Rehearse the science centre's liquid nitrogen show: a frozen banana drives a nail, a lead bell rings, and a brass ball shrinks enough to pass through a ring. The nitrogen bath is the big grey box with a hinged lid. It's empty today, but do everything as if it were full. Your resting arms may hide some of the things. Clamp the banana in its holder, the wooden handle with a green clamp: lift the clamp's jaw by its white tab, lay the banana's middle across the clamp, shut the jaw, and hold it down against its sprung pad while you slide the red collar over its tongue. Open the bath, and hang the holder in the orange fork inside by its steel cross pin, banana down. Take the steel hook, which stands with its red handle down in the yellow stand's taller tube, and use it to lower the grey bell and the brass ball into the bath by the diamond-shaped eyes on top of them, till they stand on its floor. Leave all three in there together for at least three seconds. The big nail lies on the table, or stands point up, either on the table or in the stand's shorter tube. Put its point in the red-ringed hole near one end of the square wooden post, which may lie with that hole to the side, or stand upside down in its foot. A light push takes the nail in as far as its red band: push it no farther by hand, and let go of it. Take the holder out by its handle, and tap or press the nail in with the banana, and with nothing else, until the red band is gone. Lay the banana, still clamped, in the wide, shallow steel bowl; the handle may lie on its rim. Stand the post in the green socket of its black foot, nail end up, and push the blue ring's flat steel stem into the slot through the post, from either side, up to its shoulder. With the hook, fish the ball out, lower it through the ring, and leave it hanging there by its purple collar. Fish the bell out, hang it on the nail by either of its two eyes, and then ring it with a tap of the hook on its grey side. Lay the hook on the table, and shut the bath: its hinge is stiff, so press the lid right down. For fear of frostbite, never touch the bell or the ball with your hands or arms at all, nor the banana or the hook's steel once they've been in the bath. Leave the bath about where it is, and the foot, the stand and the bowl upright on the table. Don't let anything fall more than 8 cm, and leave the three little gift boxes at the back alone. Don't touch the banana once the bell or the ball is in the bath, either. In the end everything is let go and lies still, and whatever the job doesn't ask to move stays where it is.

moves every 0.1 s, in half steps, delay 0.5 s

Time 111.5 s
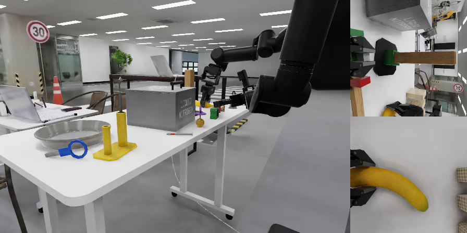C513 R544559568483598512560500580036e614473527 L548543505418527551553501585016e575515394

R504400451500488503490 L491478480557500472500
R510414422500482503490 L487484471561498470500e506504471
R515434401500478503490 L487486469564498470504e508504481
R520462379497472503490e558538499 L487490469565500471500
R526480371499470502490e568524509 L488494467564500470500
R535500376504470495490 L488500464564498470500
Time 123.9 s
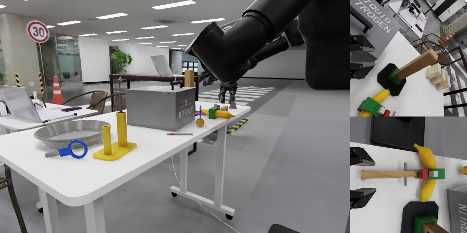C513 R568547536474586457414500552042e657459540 L525512479451553569583553518019e524488370

L459496468480522515500
L479494488491512508500
L493492499
L499490507
L501492506
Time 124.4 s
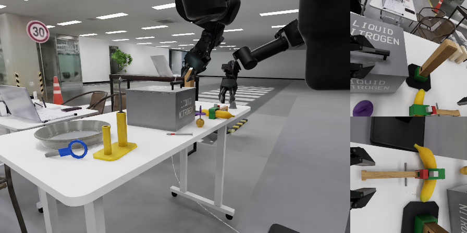C513 R568547536474586457414500552042e657459540 L507509465464568564573563474019e511462357

L498492506
L498492506
L499492504
L500496503
hold
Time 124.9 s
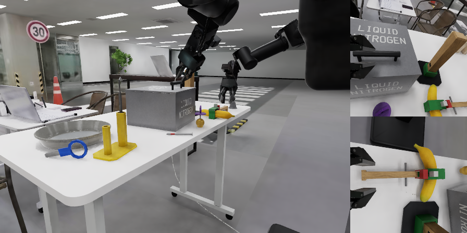C513 R568547536474586457414500552042e657459540 L505509463465570562570564467019e511456353

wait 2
R496520486 L492510519502502501513
R490540474498502499500 L485524537500502503513
R488548467 L483538533499500502509
R489546473 L486538530
R494528485 L491528514
R498510493 L497512503
